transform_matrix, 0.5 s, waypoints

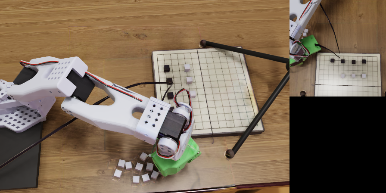R 261 -137 15, 11 -7 -99, -87 -49 -6, 10. Camera 190 -262 526, 4 45 -89, 100 -8 0
matrix: 0.480 -0.870 0.110 0.261 -0.870 -0.488 -0.068 -0.137 0.113 -0.064 -0.992 0.015; gripper: 0.010

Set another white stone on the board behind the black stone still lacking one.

matrix: 0.379 -0.913 0.148 0.266 -0.915 -0.394 -0.085 -0.126 0.136 -0.103 -0.985 0.049; gripper: 0.000
